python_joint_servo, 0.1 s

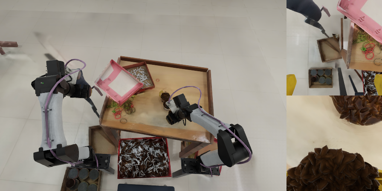R joints 27 86 49 -34 -4 -10, 273 -161 49, 26 20 -95, 61 -79 0, 54. L joints 13 78 98 -84 6 12, 276 358 296, 45 -1 -89, -1 -100 1, 94. Camera -121 27 957, 51 1 -86, 5 -100 2
right.servo_j([0.469, 1.506, 0.853, -0.590, -0.064, -0.177])
right.gripper.move(0.054)
left.servo_j([0.235, 1.364, 1.705, -1.461, 0.110, 0.213])
left.gripper.move(0.094)

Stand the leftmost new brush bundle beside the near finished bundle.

right.servo_j([0.346, 1.489, 0.869, -0.610, -0.125, -0.326])
right.gripper.move(0.049)
